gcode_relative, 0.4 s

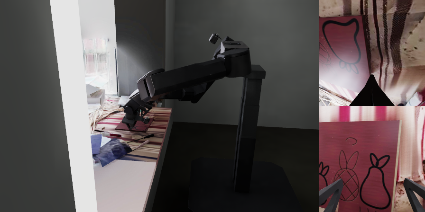R 505 -85 31, 43 20 -88, 3 -98 -20, 99. L 530 87 25, 14 -34 -93, 13 94 -32, 0. Camera 158 1499 686, 14 -93 -34, -99 -15 0

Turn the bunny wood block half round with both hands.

T1 G91 G1 X-0.6 Y0.0 Z-0.3 A0.0 B0.0 C0.0 S100.0
T2 G91 G1 X0.3 Y0.2 Z0.4
